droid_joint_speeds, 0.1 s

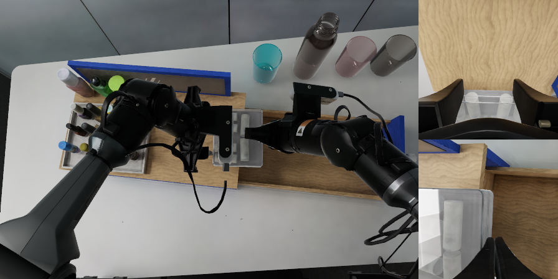R joints 28 98 -64 21 36 16, 341 -81 164, 27 39 -88, -1 -91 -41, 0. L joints -27 114 -89 -18 64 72, 340 43 165, -3 -30 -95, 100 -7 -1, 61. Camera 196 -1 780, 22 6 -97, -4 -100 -7

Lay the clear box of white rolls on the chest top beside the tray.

[0.46, 0.25, -0.22, -0.52, -0.22, 0.93, 1.00, 0.36, -0.13, 0.34, -0.06, 0.00, 0.55, 0.38]
